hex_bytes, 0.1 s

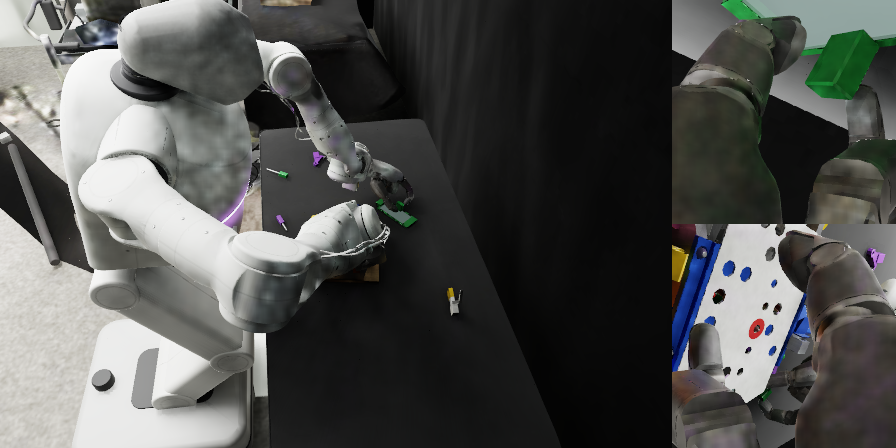R 24 887 771, -52 76 39, -83 -55 -3, 48, tips -51 -67 200, -48 -125 200, -24 -78 97, -5 -82 91, 16 -87 80. L 191 1032 1048, 36 85 -39, 74 0 67, 33, tips -47 74 197, -45 115 197, -25 77 99, -5 79 94, 14 83 85. Camera 1058, 0 73 69, 100 0 0

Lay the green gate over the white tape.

80080080080080080077D8008008008008008008008008008008008008008008008008008008008008009F1800800800800800800800800800800800800800800800
